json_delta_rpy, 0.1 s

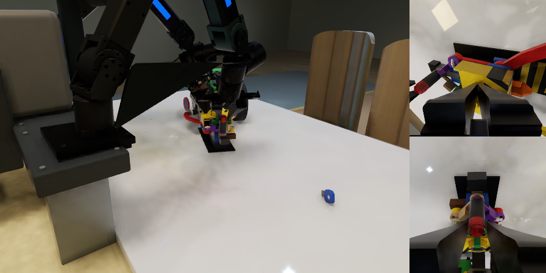R 385 -135 118, 23 45 -87, -89 46 0, 22. L 415 -4 101, 0 -51 -86, 49 75 -44, 0. Camera -146 -737 383, 56 74 -37, 79 -61 0

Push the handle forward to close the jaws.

{"right": {"grip": 0.27}, "left": {"position": {"x": 0.3, "y": 0.2, "z": -1.8}}}
